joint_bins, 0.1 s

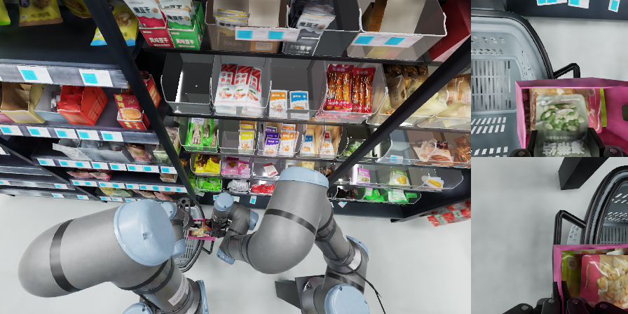R joints -30 -131 -122 -13 103 -113, 322 97 549, -15 17 -97, 13 98 16, 5. L joints -76 -111 -151 -10 80 20, 332 206 596, 1 -18 -98, -11 -98 18, 51. Camera 114 27 1622, 51 -5 -86, -7 -100 1

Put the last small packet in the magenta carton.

128 128 128 128 128 128 0 128 127 128 129 128 128 86
